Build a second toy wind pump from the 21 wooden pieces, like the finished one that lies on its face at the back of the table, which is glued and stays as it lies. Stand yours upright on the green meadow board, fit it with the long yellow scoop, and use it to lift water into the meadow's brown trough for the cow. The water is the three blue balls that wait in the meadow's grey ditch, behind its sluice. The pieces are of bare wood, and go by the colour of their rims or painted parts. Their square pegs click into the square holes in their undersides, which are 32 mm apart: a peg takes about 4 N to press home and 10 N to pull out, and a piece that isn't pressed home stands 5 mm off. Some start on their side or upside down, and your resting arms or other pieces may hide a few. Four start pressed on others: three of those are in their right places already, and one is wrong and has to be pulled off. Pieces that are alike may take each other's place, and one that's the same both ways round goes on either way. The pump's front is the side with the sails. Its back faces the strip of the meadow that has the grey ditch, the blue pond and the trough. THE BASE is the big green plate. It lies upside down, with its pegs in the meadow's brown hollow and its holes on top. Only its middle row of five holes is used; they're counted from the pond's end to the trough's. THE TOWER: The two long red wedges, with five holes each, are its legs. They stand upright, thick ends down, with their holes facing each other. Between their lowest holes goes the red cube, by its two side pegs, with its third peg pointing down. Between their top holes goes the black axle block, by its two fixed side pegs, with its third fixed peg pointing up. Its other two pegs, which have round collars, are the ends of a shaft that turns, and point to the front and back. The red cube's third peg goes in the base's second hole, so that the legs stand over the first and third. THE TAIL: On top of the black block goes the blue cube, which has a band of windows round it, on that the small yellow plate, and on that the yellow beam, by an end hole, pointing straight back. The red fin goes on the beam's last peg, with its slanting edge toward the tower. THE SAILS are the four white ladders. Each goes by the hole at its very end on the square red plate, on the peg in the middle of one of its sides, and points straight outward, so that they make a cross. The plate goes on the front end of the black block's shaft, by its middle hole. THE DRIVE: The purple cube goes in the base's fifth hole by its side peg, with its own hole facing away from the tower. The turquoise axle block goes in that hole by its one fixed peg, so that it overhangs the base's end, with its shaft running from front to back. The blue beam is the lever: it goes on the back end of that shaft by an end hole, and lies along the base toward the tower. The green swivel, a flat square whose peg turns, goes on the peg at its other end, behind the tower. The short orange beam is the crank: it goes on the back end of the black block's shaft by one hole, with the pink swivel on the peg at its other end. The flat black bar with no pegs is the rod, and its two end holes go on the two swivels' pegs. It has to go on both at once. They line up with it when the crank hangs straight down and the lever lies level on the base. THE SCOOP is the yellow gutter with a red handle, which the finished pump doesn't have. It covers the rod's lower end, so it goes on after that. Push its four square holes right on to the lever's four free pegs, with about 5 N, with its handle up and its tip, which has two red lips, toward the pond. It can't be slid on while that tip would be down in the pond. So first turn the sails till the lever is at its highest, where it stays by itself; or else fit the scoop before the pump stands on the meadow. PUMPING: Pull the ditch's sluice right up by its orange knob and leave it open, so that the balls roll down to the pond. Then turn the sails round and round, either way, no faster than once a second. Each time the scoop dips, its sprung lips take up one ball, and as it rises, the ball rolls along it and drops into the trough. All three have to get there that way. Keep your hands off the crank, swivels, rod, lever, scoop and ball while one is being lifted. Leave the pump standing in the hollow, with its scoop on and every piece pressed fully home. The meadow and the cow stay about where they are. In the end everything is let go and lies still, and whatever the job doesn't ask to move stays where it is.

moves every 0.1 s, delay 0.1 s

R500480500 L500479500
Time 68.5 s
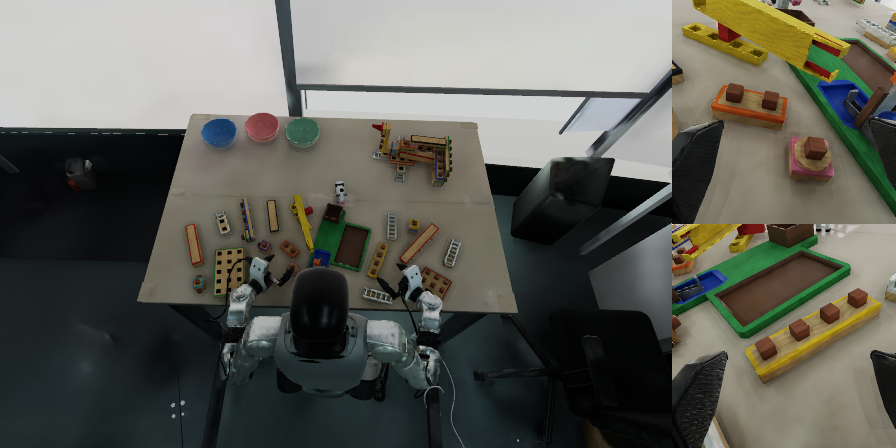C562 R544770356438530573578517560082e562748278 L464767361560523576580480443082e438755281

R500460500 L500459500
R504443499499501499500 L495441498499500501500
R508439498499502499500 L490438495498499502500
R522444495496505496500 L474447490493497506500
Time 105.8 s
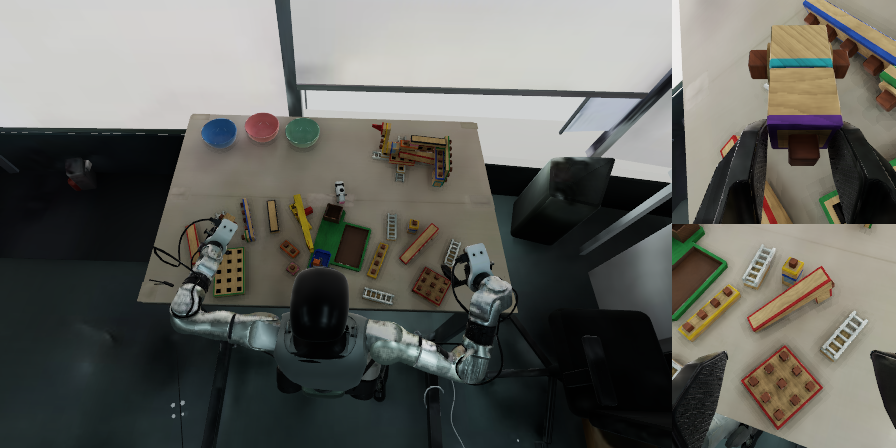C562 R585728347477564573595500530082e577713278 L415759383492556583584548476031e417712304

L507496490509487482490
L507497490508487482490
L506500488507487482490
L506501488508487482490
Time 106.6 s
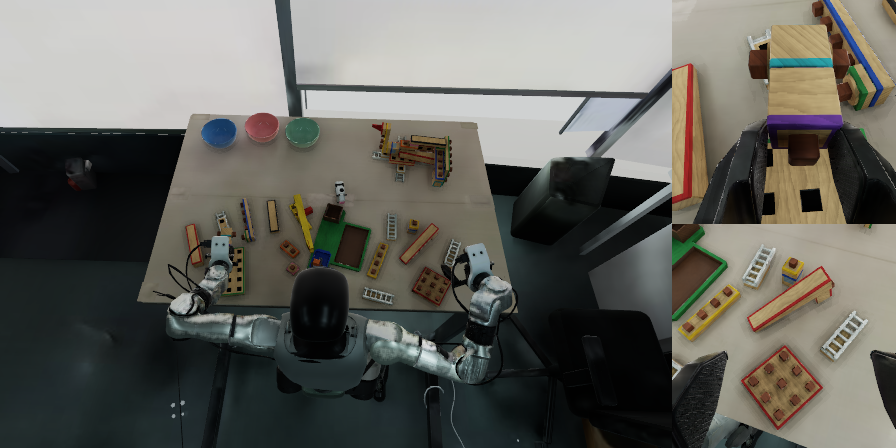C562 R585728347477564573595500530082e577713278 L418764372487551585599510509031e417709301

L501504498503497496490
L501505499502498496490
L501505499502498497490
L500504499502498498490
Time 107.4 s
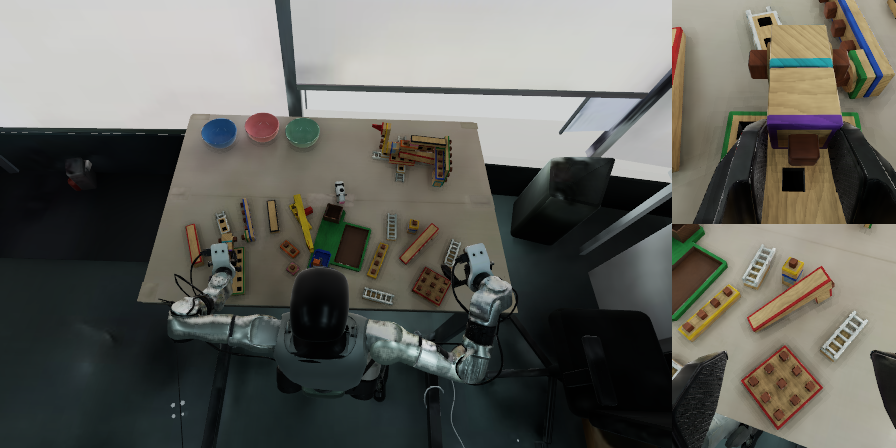C562 R585728347477564573595500530082e577713278 L419769370486550585599500516031e416713300

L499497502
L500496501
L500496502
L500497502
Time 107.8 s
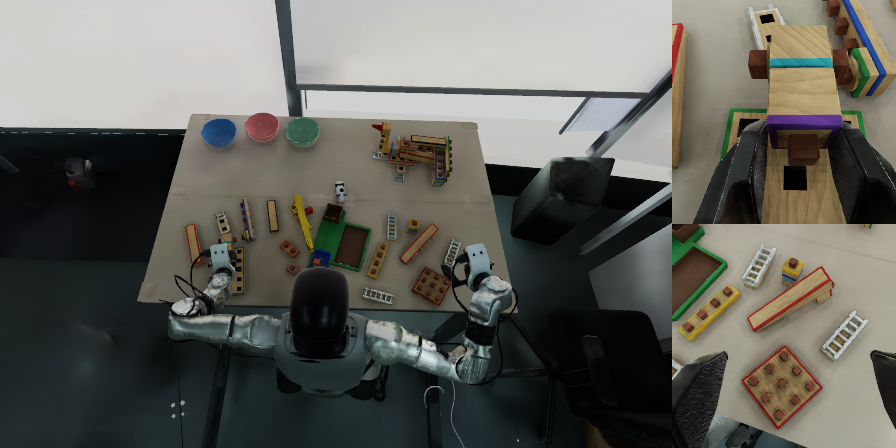C562 R585728347477564573595500530082e577713278 L418769370486550586599500516031e416713300

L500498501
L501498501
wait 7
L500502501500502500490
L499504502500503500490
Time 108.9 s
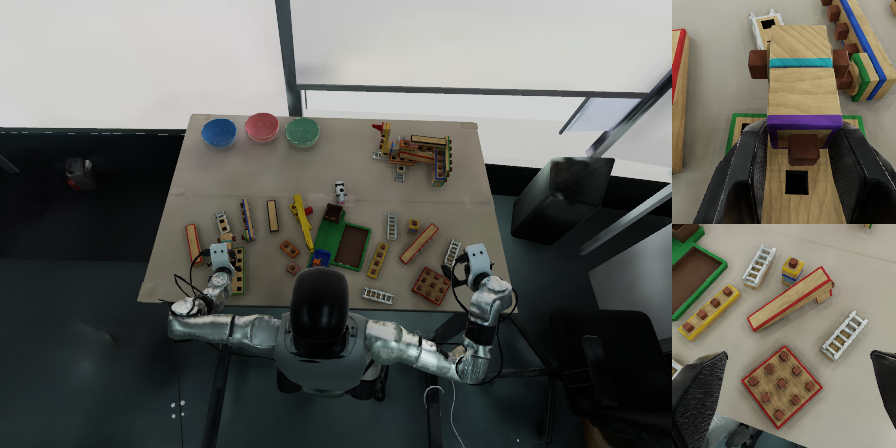C562 R585728347477564573595500530082e577713278 L418768371486549586599501516031e416713301

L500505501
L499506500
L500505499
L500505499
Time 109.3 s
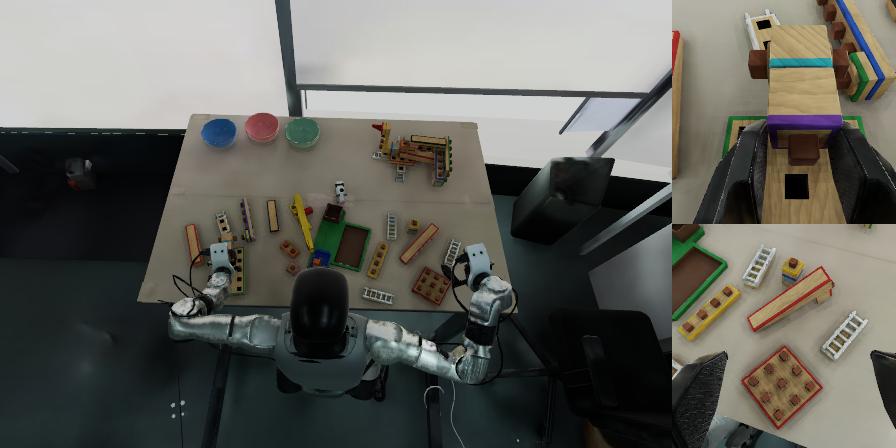C562 R585728347477564573595500530082e577713278 L418769371488549586599501513031e416714301

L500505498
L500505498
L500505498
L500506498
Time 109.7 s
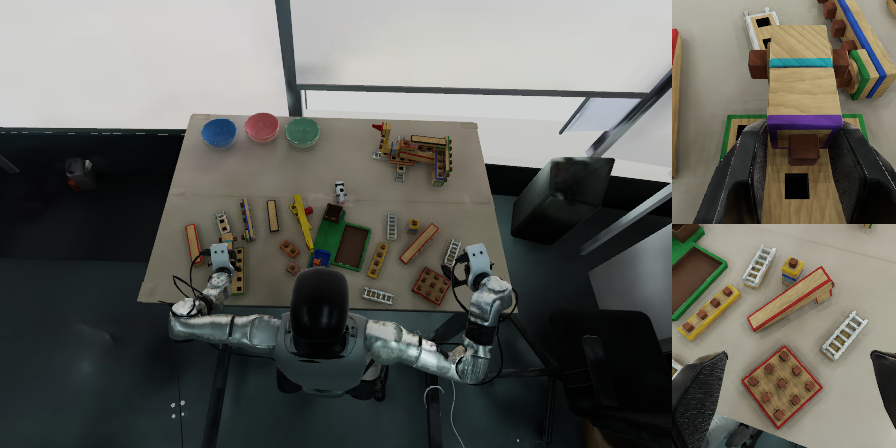C562 R585728347477564573595500530082e577713278 L418770371488549586599501513031e416715301

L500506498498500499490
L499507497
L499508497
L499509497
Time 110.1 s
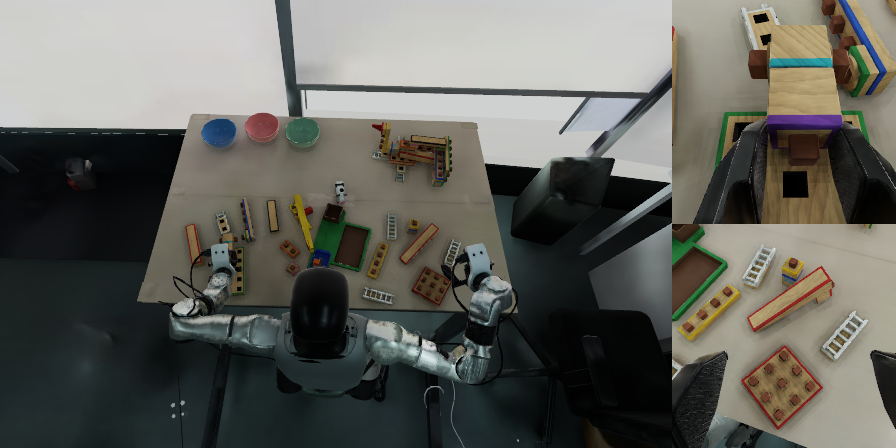C562 R585728347477564573595500530082e577713278 L418770371489549586599500513031e416716301

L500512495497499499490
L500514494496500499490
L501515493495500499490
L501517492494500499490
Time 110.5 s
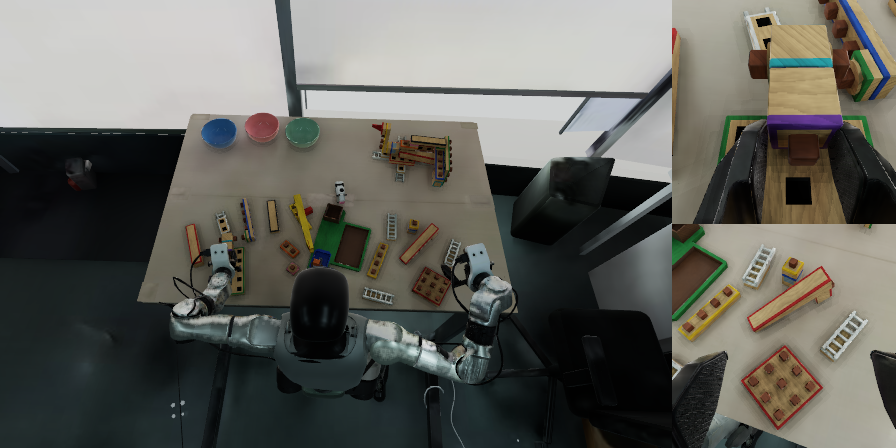C562 R585728347477564573595500530082e577713278 L418771372488547587599500513031e416717301

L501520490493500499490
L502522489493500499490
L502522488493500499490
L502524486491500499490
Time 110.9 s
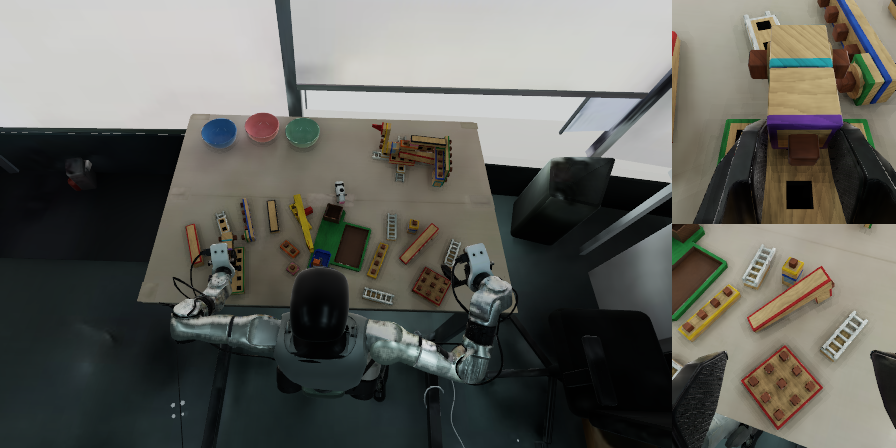C562 R585728347477564573595500530082e577713278 L418771373488546588599500514031e416717301

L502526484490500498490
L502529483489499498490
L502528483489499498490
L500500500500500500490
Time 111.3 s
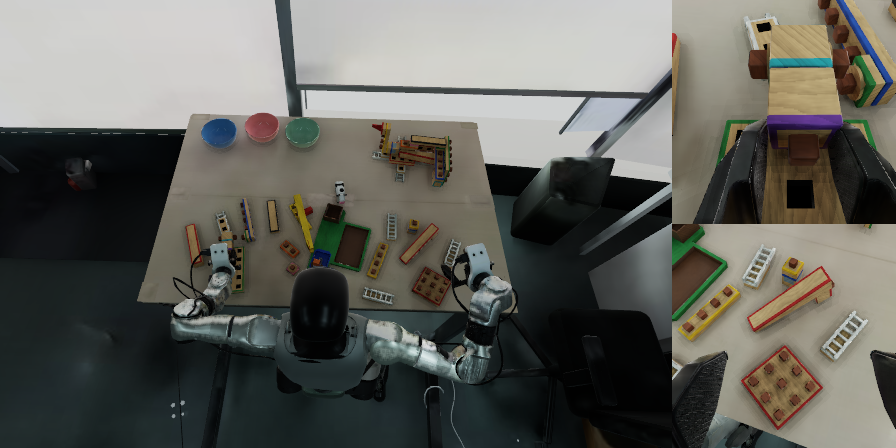C562 R585728347477564573595500530082e577713278 L418771373488545588599500514031e416718301

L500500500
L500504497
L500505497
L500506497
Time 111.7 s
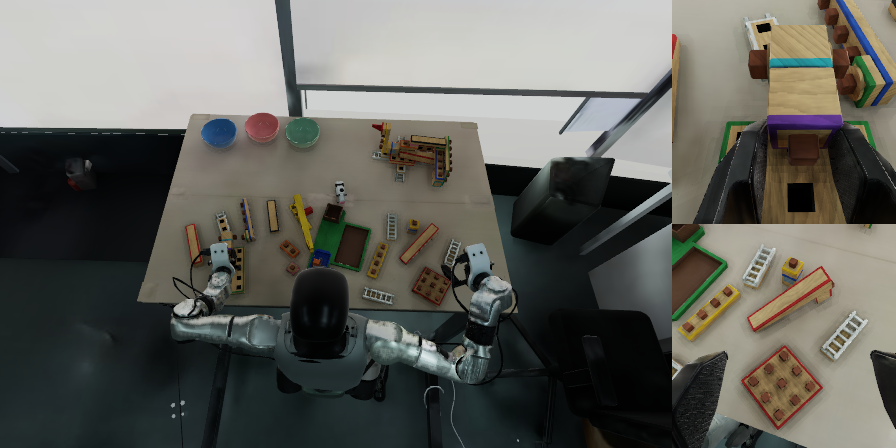C562 R585728347477564573595500530082e577713278 L418771373488546588599500513031e416718301

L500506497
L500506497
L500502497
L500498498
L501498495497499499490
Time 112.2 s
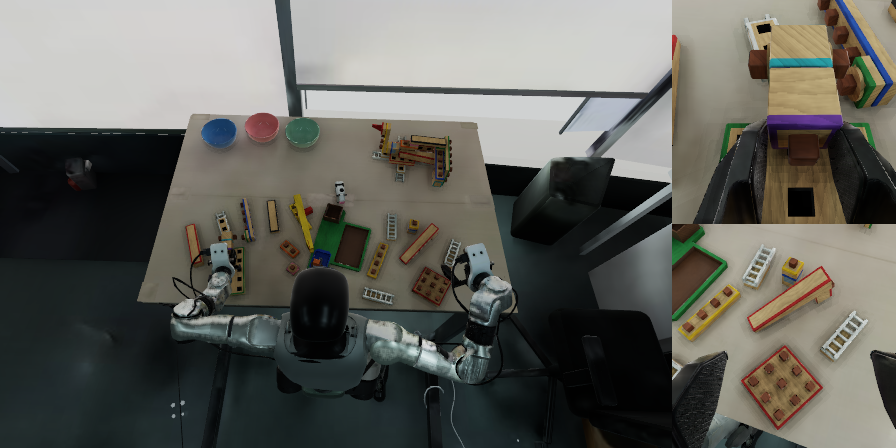C562 R585728347477564573595500530082e577713278 L417771373488546588599501513031e416717301

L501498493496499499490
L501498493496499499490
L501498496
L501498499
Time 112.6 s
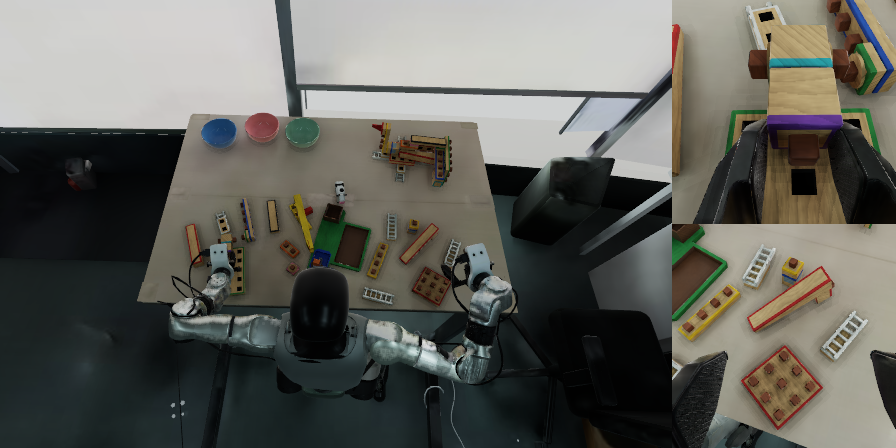C562 R585728347477564573595500530082e577713278 L418770371488551585599502513031e416714301

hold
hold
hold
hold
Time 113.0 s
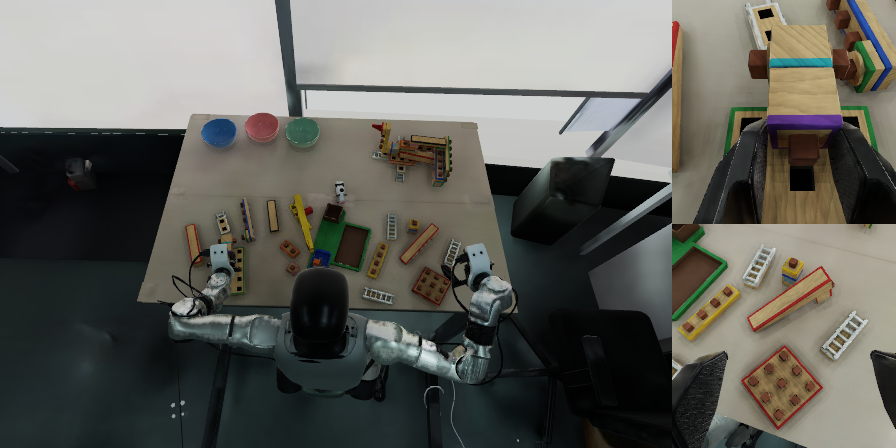C562 R585728347477564573595500530082e577713278 L418770370488551585599501513031e416714301

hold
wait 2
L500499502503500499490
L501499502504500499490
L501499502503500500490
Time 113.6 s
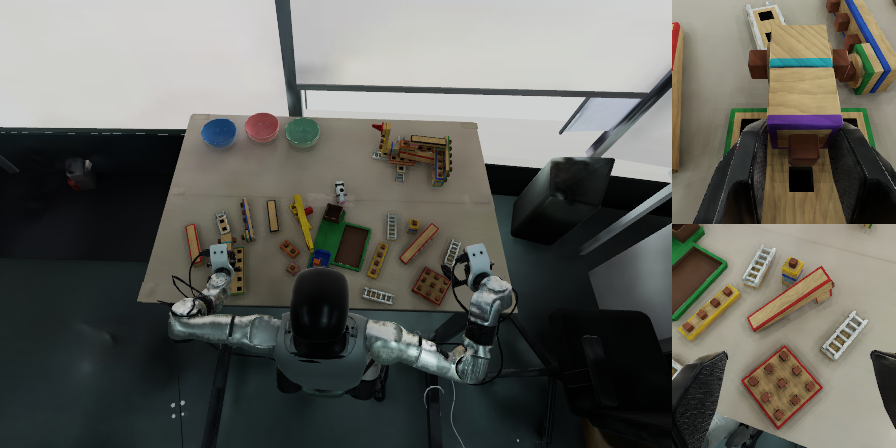C562 R585728347477564573595500530082e577713278 L418770371488549586599499514031e416714301

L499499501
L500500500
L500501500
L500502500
